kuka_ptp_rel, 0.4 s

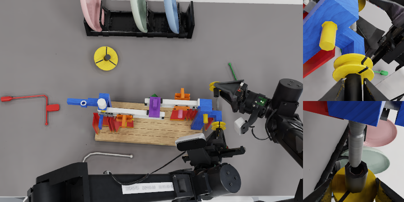R joints -14 87 38 18 -66 -130, 369 -221 145, 54 79 -28, 1 33 95, 38. L joints -81 120 82 6 -49 -72, 228 -204 145, 84 -40 -36, -4 -72 69, 15. Camera -5 9 853, 42 -4 -91, 0 -100 4

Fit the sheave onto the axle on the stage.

R: PTP_REL {A1 -0.31, A2 -0.73, A3 -0.90, A4 0.54, A5 -0.27, A6 -0.13}
R: GRIP(0.0)
L: GRIP(0.0)
